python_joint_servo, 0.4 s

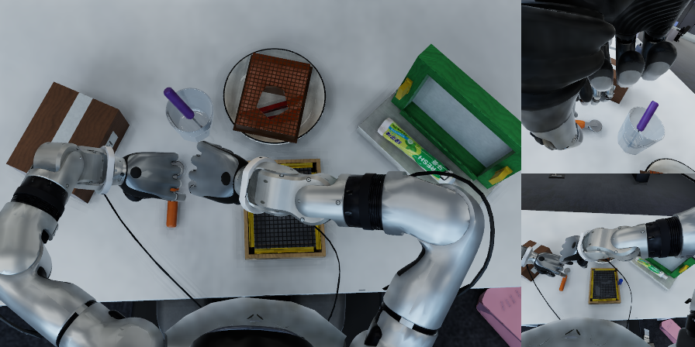R joints -103 -41 99 -23 -5 9 17, 247 58 168, 10 -5 -99, -20 -98 3, 35, tips 5 -69 138, 4 -117 137, 13 -74 87, 27 -78 83, 40 -81 75. L joints -57 67 -76 21 69 -60 37, 254 161 59, 0 1 -100, 1 -100 -1, 31, tips -5 73 134, -6 118 133, 5 79 82, 19 82 79, 34 82 75. Camera 61 -6 947, 25 1 -97, 4 -100 0
right.servo_j([-1.801, -0.724, 1.720, -0.399, -0.083, 0.157, 0.289])
right.gripper.move(0.035)
right.move_thumb(0.005, -0.069, 0.138)
right.move_index(0.004, -0.117, 0.137)
right.move_middle(0.013, -0.074, 0.087)
right.move_ring(0.027, -0.078, 0.083)
right.move_little(0.040, -0.081, 0.075)
left.servo_j([-0.994, 1.161, -1.320, 0.361, 1.199, -1.046, 0.644])
left.gripper.move(0.031)
left.move_thumb(-0.005, 0.073, 0.134)
left.move_index(-0.006, 0.118, 0.133)
left.move_middle(0.005, 0.079, 0.082)
left.move_ring(0.019, 0.082, 0.079)
left.move_little(0.034, 0.082, 0.075)

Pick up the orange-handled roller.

right.servo_j([-1.699, -0.711, 1.707, -0.583, -0.206, 0.631, 0.142])
right.gripper.move(0.039)
right.move_thumb(0.005, -0.070, 0.138)
left.gripper.move(0.034)
left.move_thumb(-0.004, 0.074, 0.134)
left.move_index(-0.006, 0.117, 0.133)
